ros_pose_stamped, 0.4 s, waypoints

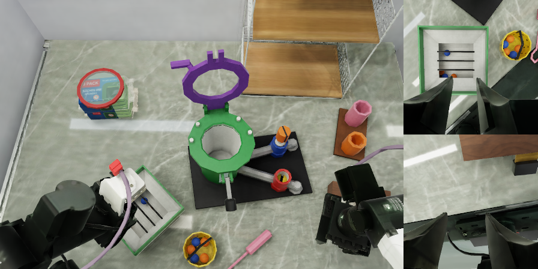R 126 -269 81, 12 -3 -99, -28 -96 -1, 52. L 143 170 204, 51 -49 -71, -68 -73 0, 31. Camera 6 -4 869, 43 5 -90, 5 -100 -3
right_pose: {position: {x: 0.1259, y: -0.2686, z: 0.0808}, orientation: {x: 0.988, y: -0.142, z: 0.062, w: 0.006}}
right_gripper: {position: 0.0516}
left_pose: {position: {x: 0.1434, y: 0.1698, z: 0.2038}, orientation: {x: 0.859, y: -0.339, z: 0.356, w: 0.143}}
left_gripper: {position: 0.0305}

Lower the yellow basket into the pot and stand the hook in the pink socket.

right_pose: {position: {x: 0.1298, y: -0.1165, z: 0.0889}, orientation: {x: 0.918, y: -0.395, z: -0.026, w: -0.023}}
right_gripper: {position: 0.0447}
left_pose: {position: {x: 0.1434, y: 0.1699, z: 0.2036}, orientation: {x: 0.859, y: -0.339, z: 0.355, w: 0.142}}
left_gripper: {position: 0.0303}
